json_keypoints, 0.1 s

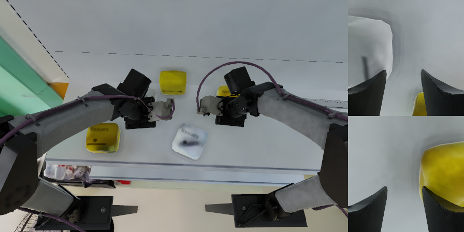R 314 -221 39, 23 14 -96, 97 -8 22, 50. L 305 126 51, 23 -27 -94, -97 -4 -23, 50. Camera 6 9 707, 42 -2 -91, -1 -100 1
{"right": {"points": [286.6, -237.4, 155.0, 279.5, -218.2, 31.6, 348.0, -224.0, 46.9]}, "left": {"points": [276.8, 158.0, 163.7, 270.5, 124.7, 43.4, 338.5, 127.6, 59.3]}}

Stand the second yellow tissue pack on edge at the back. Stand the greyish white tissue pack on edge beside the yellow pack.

{"right": {"points": [304.5, -239.8, 158.9, 300.9, -220.4, 35.5, 368.3, -226.4, 52.3]}, "left": {"points": [321.2, 152.2, 157.0, 314.6, 116.0, 37.6, 382.6, 117.8, 53.7]}}
